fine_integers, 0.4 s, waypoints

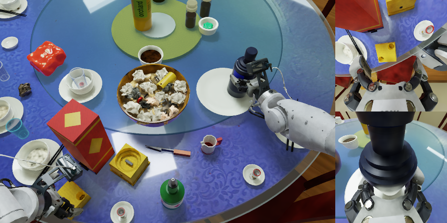R 715 -309 132, 96 20 -21, 21 -98 0, 87. L 377 320 126, 31 -30 -90, -80 -59 -9, 119. Camera 137 77 900, 51 -9 -85, -18 -98 0
71454,-30879,13220,-23308,-2426,-18927,8654,37670,31997,12593,26150,-13590,6475,11914

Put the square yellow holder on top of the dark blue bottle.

71450,-30884,13226,-23334,-2432,-18850,4722,38154,34415,10877,26679,-12797,5391,11963
